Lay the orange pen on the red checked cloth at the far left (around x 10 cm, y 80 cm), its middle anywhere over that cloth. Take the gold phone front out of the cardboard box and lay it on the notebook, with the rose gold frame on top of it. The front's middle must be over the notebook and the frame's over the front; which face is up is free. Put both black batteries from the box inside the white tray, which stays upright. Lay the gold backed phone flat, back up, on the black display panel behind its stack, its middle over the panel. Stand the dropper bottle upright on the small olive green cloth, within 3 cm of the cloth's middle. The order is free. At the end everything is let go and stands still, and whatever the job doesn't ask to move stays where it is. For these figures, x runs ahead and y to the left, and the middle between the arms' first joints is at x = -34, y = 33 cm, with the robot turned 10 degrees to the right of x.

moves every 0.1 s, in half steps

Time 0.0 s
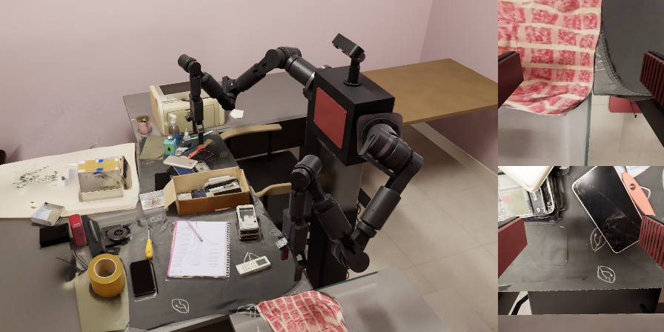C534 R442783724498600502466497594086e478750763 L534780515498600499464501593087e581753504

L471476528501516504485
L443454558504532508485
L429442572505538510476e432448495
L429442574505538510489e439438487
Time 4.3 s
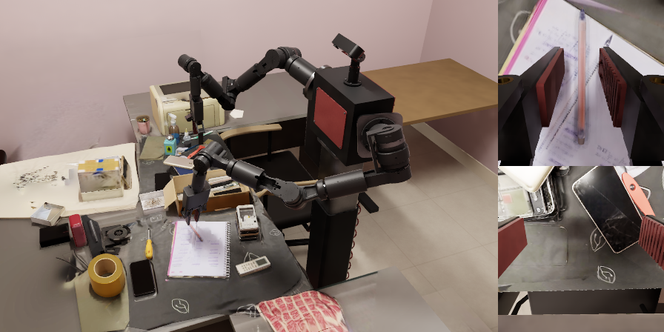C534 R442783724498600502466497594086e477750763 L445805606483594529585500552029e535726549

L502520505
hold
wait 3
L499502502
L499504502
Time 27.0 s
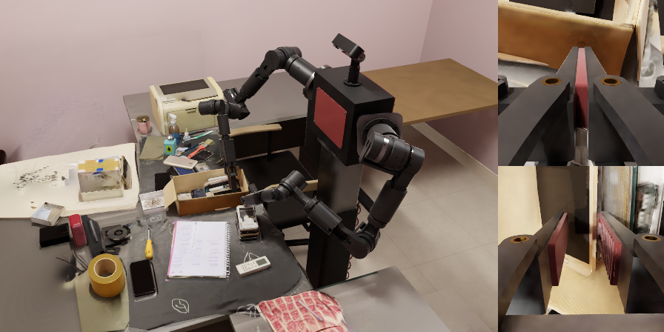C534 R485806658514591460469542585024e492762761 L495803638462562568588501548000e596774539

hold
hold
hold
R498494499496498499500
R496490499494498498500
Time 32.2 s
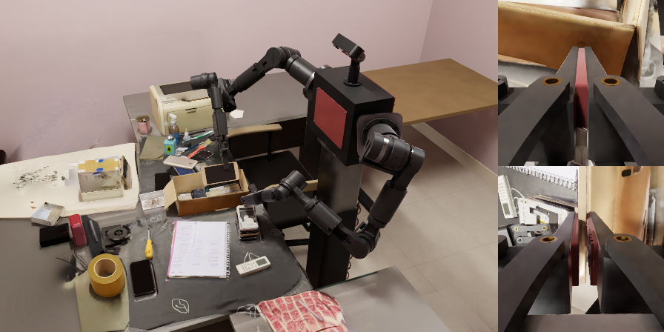C534 R478770649512582444481558580005e476748759 L495803638462562568588500548000e596774539

R485454429476530496496
R486456427476530496496e477470523
R488454428478530496496e414372590
R491478467489516502496e439400563
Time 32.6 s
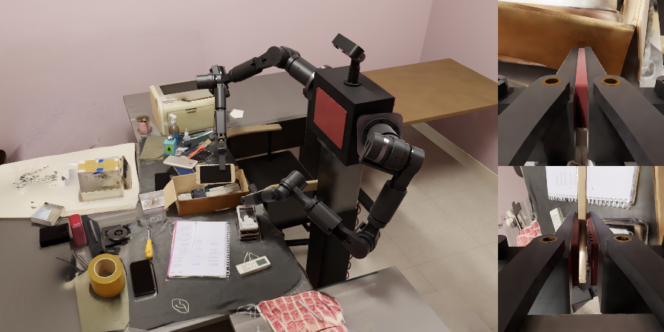C534 R475761634503571430500570571005e469737766 L495803638462562568588500548000e596774539

R490500505500504506496e495488507
Re518544479
Re521548478
Re521548476
R495500492498502499496e502504494
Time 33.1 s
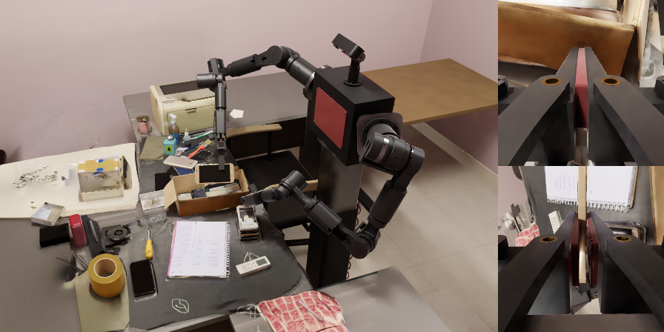C534 R474761634502572431499570572005e466730770 L495803638462562568588500548000e596774539

R482502468495502496496e505514481
R463510438491504495496e508528460
R448522413489508494496e515538442
R445540397490508492496e520544426
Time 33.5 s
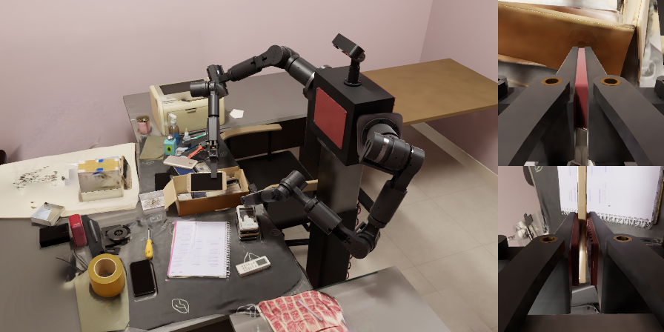C534 R466764621502567426504574567005e469736761 L495803638462562568588500548000e596774539

R453562389494506494496e525546413
R466586388497504497496e532542405
R484604390501502498496e536538405
R504614400506500502496e540532406
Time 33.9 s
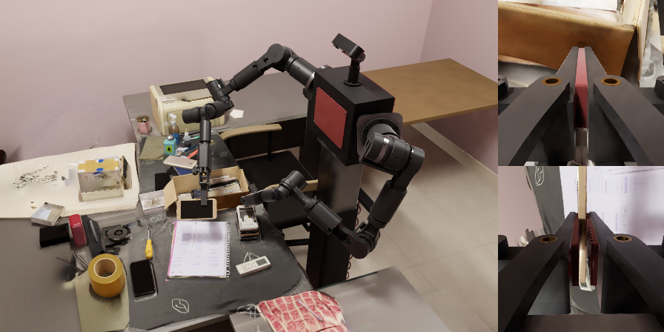C534 R459782599500566425506575566005e475744743 L495803638462562568588500548000e596774539

R520612414507496505496e540524412
R531600431507494505496e537516426
R531580449508494503496e529510442
R523548470506496502496e519504464
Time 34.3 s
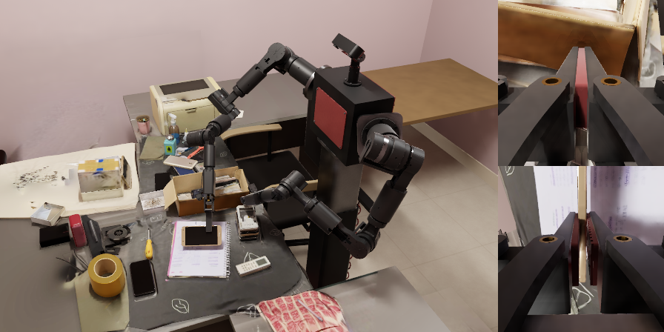C534 R464801587501570429501571570005e481747730 L495803638462562568588500548000e596774539

R510518489e507502486
R503502497
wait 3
R500502500
R500504500
R500504500
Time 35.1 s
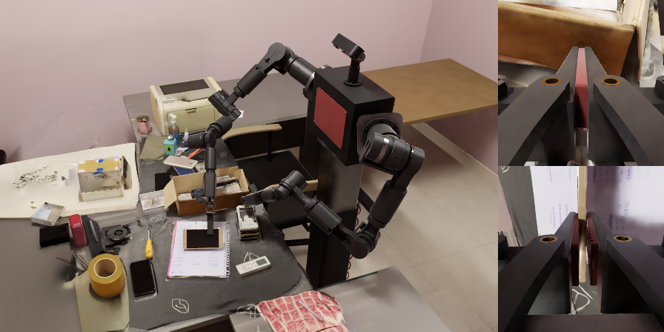C534 R464802585501570429501571570005e482748728 L495803638462562568588500548000e596774539

R500506500
R500506500
R500506500
R502506501
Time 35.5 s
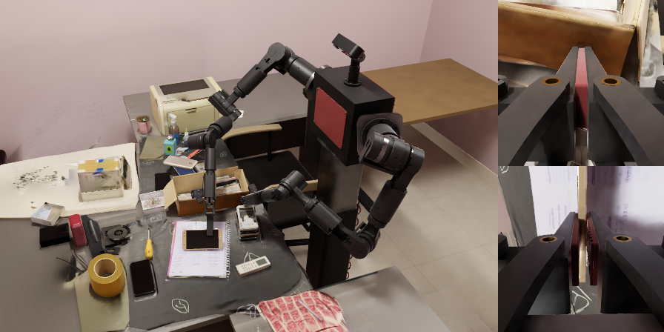C534 R464803585501570429501571570005e482748728 L495803638462562568588500548000e596774539

R502506501
R500506500
R500506500
R500506500
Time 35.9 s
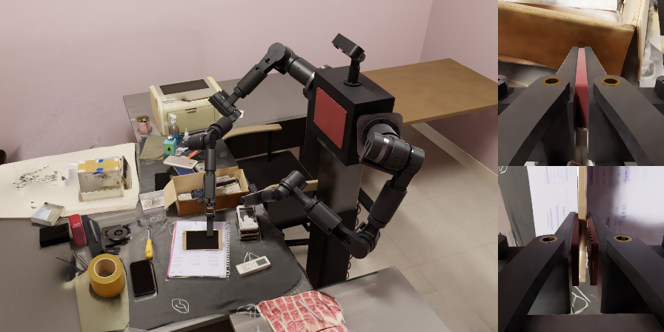C534 R464804585501570429501571570005e482748728 L495803638462562568588500548000e596774539

R500506500
R502506501
R500500500
R500500500
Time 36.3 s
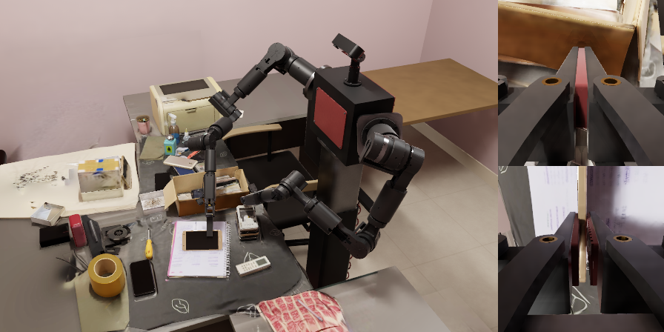C534 R464804585500570429500571570005e483748728 L495803638462562568588500548000e596774539

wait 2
R500498506500500500514
R500494511500500500514
R500500511500500500522
R499506508500500500514
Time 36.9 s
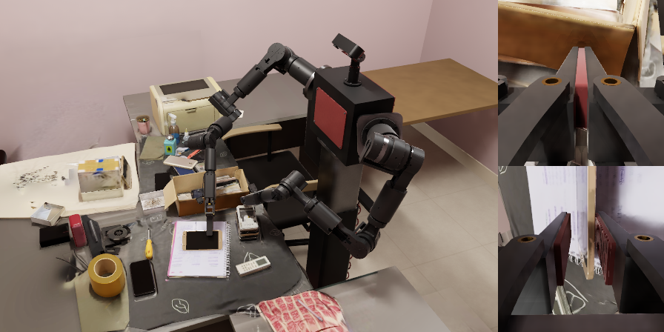C534 R464804587500570429500571570022e482749730 L495803638462562568588500548000e596774539

R500514513500500500511
R500518519500500500505
R500518523
R501514526
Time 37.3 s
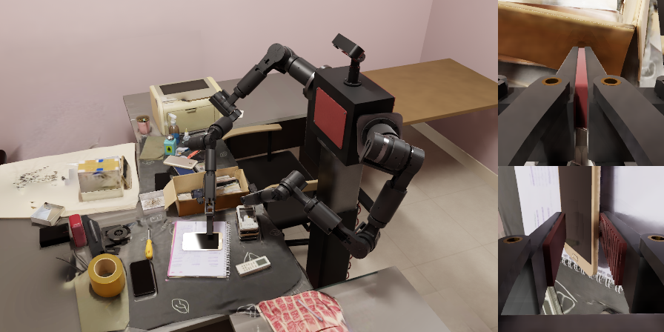C534 R464807590500570429500571570028e482750733 L495803638462562568588500548000e596774539

R501510528
R501508528
R499466521500500500506
R499424515500500500506
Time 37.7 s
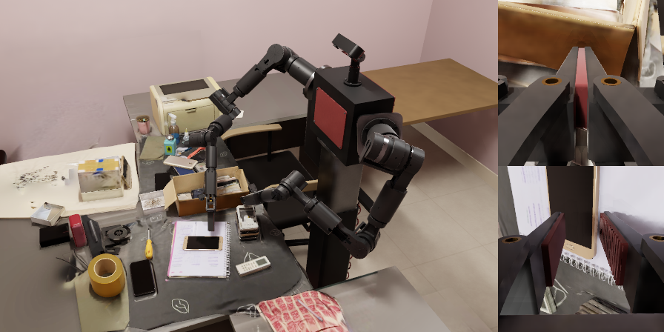C534 R464807595501571430501570571029e481751738 L495803638462562568588500548000e596774539

R500412523506494502506
R502422535509488503500
R502438554515482505500
R502448566521478506500
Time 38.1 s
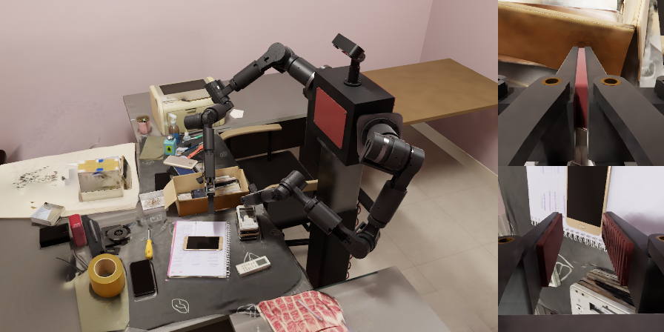C534 R465791602505575434494566575033e474742739 L495803638462562568588500548000e596774539

R502452571524478504496
R502452571524478504500
R501454573523478506493
R501452573523476506500
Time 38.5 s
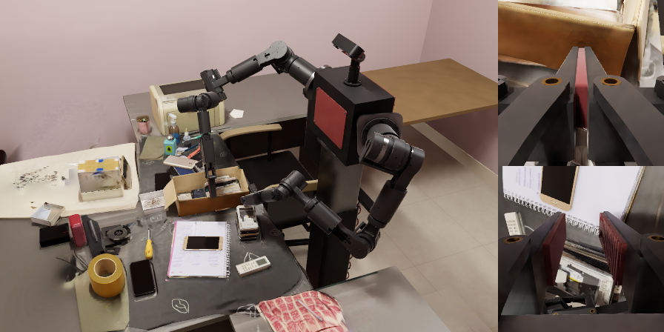C534 R466781617511586450479552583028e466730738 L495803638462562568588500548000e596774539

R500470542514486503500
R498488510
hold
hold
R496506522e498506525
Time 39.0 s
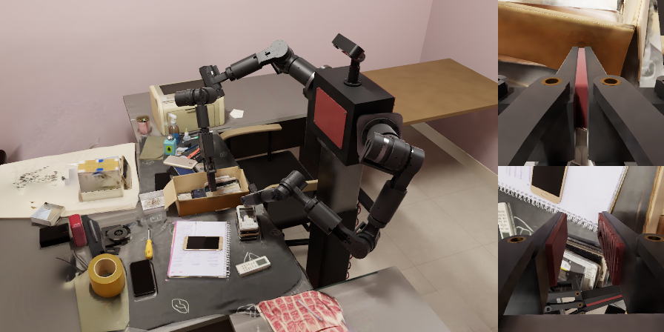C534 R466778623513589456473546584026e464725740 L495803638462562568588500548000e596774539

R489516577498500499500e494512583
R490530639e492510646
R503540680506498502500e501494675
R522540676510494502500e507478658
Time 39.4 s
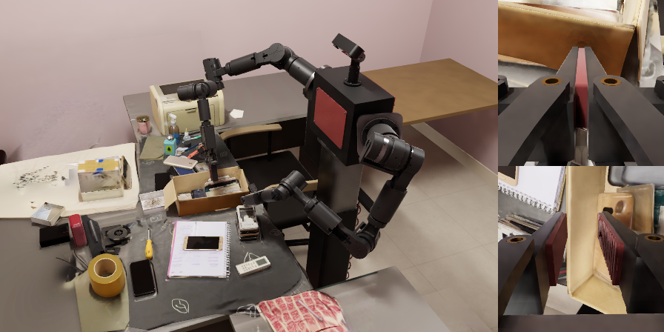C534 R467783650514589457472545585026e463726763 L495803638462562568588500548000e596774539

R526530624510492502500e509476605
R512516555506496502500e505486544
R503504514
hold
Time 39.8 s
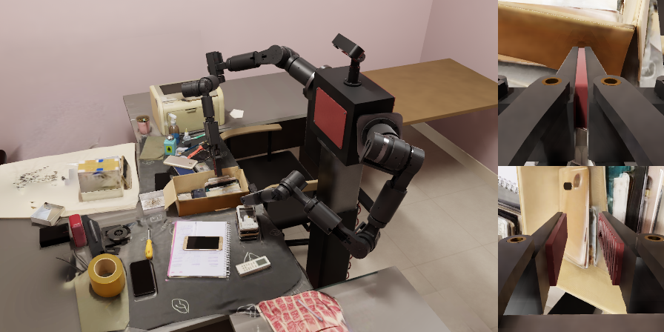C534 R469786661514591460469542585026e465724775 L495803638462562568588500548000e596774539

hold
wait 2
R533540497502496501500e510522497
R603608492502488501500e529564496
R631618492499486497500e537574498
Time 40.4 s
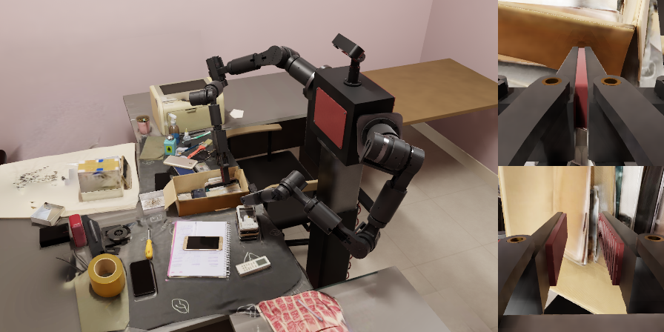C534 R481798660516591461465542584026e467729774 L495803638462562568588500548000e596774539

R582564496499492497500e523542500
R522516499
hold
hold
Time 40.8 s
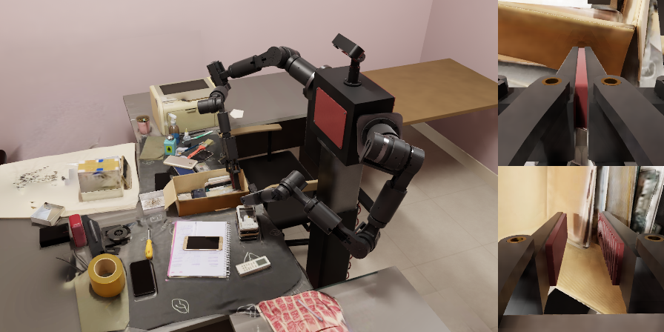C534 R488804660517591461463542583026e470733774 L495803638462562568588500548000e596774539

hold
R501502498
R501504498
R501504498
R501504498
R501504498
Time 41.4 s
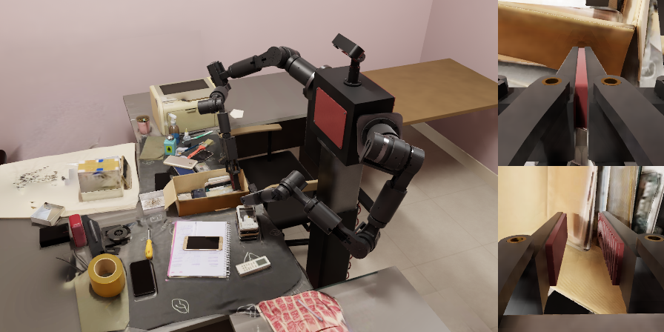C534 R488804659517591461463542583026e470734774 L495803638462562568588500548000e596774539

R503504499e494488500
R503506497e494486500
R501506498
R501504498
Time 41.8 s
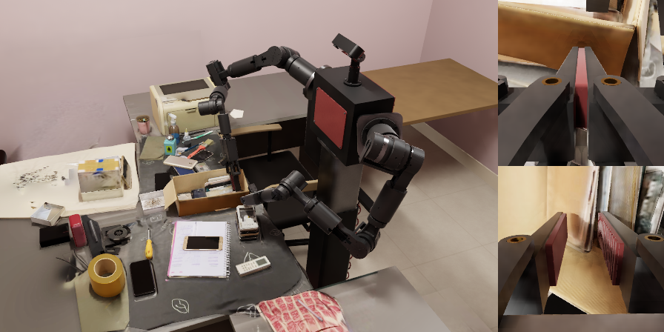C534 R488805659517591461463542583026e469732774 L495803638462562568588500548000e596774539

R501504498
R501506498
R501504498501502498500
R501504498e494490500
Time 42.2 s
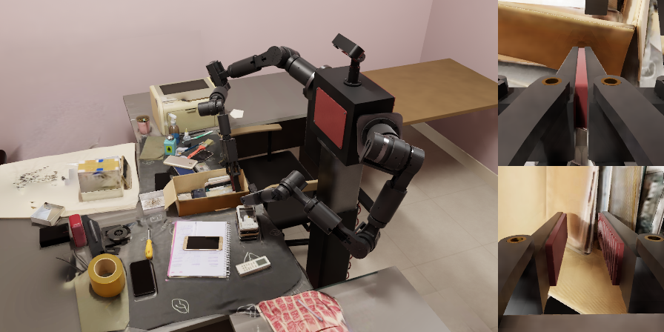C534 R488806659517591461464542583026e469733774 L495803638462562568588500548000e596774539

R501504498e494488500
R501506498
R503506499
R503506499
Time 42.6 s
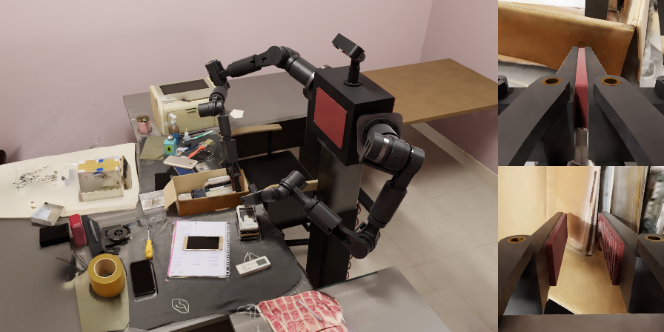C534 R488807658517590461464543583026e469732773 L495803638462562568588500548000e596774539

R501504498
R501504498e496490501
R500500500
R500500500
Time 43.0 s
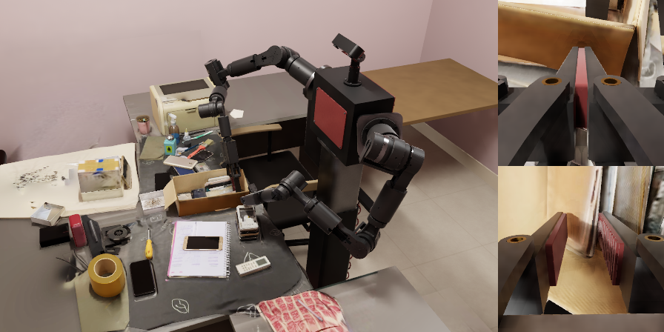C534 R489807657517590461464543583026e468731773 L495803638462562568588500548000e596774539

hold
hold
hold
R503498499498506499500
R505496498496512501500
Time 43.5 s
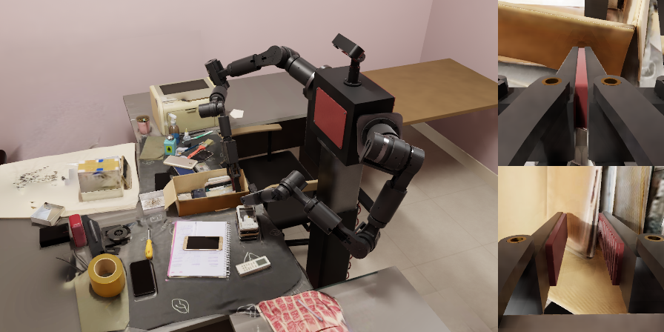C534 R489807657517590460466543584026e468731773 L495803638462562568588500548000e596774539

R504492495492508499500
R502490494491504497500
R502488494491504497500
R505488493492504497500e497480520
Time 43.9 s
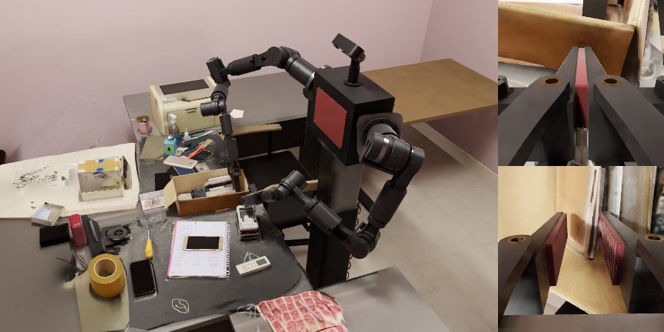C534 R489805656516587454472549582026e469730778 L495803638462562568588500548000e596774539

R503488491496504499500e492480505
R504488489498504499500
R503492491
R501498496
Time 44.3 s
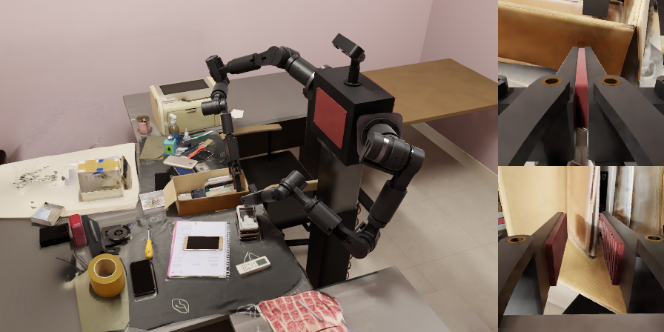C534 R490803655516586452474550582026e468728778 L495803638462562568588500548000e596774539

hold
hold
R501498496
R500496494
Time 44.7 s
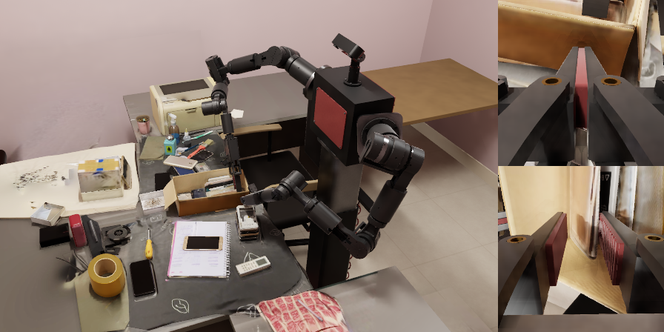C534 R490803654516586452474551582026e468728778 L495803638462562568588500548000e596774539

R500496494502502501500
R502498494
R502498494e491486495
R502498494e491482497
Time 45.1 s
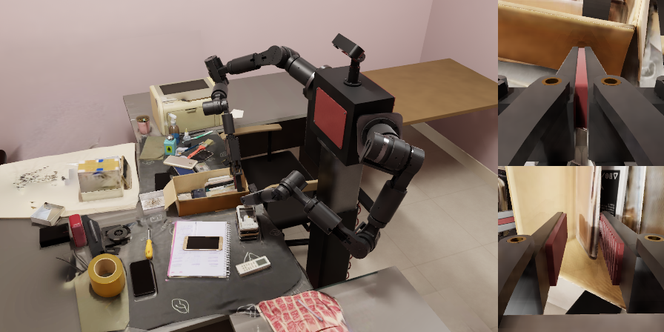C534 R491802653515587452474550583026e467727776 L495803638462562568588500548000e596774539

R499498497499502502500
R501500498500502500493
R501500496500502500493
R501500496500502500495
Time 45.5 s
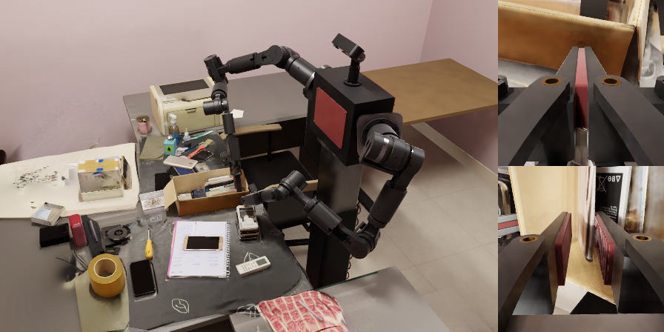C534 R491802652514586452476550583018e467726776 L495803638462562568588500548000e596774539

R501500496e493488495
R502500494e491484495
R501500496
R500502500
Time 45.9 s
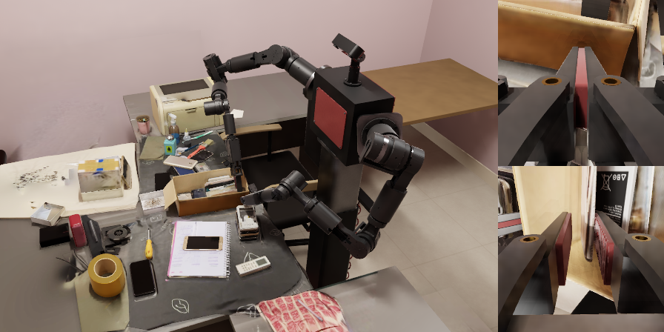C534 R491802651514587452475550583018e466725775 L495803638462562568588500548000e596774539

R499504502500502500500
R499506502
R501504503e494484500
R502502501500502500482e494484500
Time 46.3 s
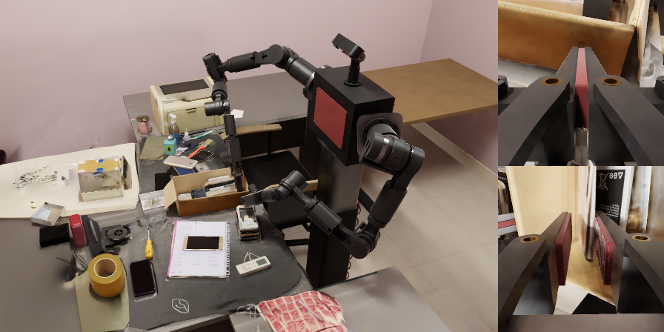C534 R491803652514587452477550583014e466724775 L495803638462562568588500548000e596774539

R498500499500500500482
R498500499500500500491
hold
hold
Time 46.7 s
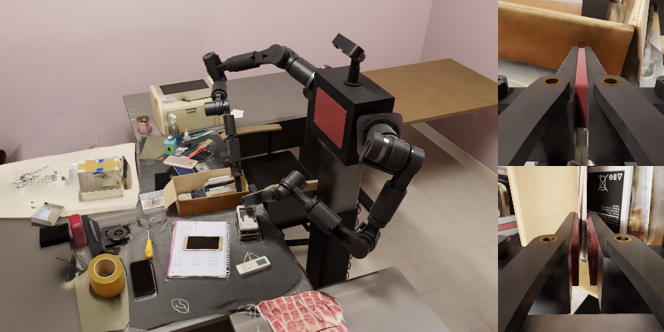C534 R491803651513586452477550583005e465722775 L495803638462562568588500548000e596774539

hold
R502500501500500500495
R500500500500500500495
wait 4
R493480508
R486460516
R479434518
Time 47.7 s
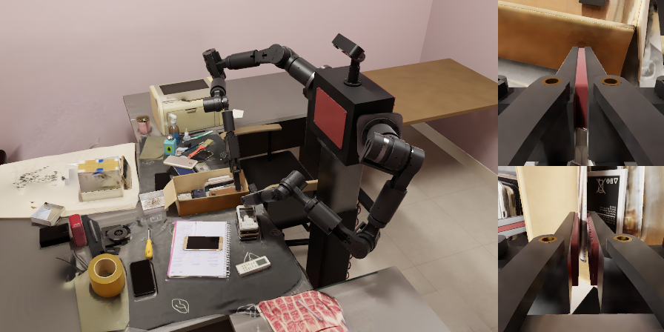C534 R489798653513587452477550584005e464718777 L495803638462562568588500548000e596774539

R475416516
R473406511e483424511
R472404507e485424507
R473416480490508503495
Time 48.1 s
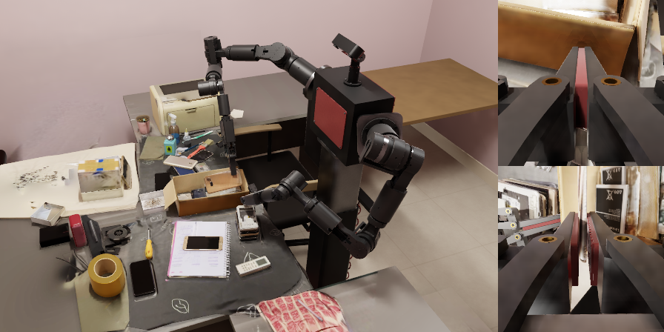C534 R485782656513587452477550583005e461706779 L495803638462562568588500548000e596774539

R475428457482516504495
R480442438475518506495
R480448427475520506495
R480450427474520508495
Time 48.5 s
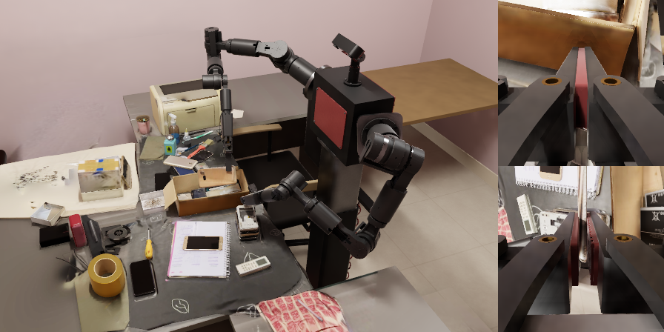C534 R480768642502577436490564576005e461695779 L495803638462562568588500548000e596774539

R482448421472520507495e494428470
R490470456485510507495
R498488487496498505495
hold
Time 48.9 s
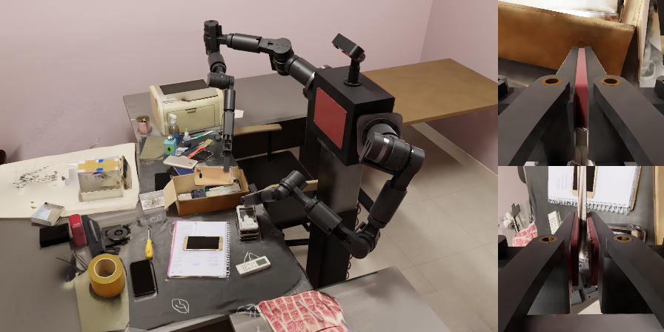C534 R479763634496570429492571570005e460687776 L495803638462562568588500548000e596774539

hold
hold
R497502490e497506490
R485510465497500501495e491524471
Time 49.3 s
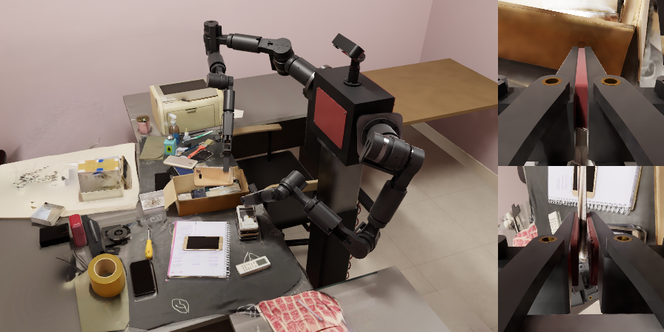C534 R479763634496570429493571570005e460687775 L495803638462562568588500548000e596774539

R471522432495500502495e487546448
R462538405e487566425
R461556390496498501495e492584410
R465574383e501596403
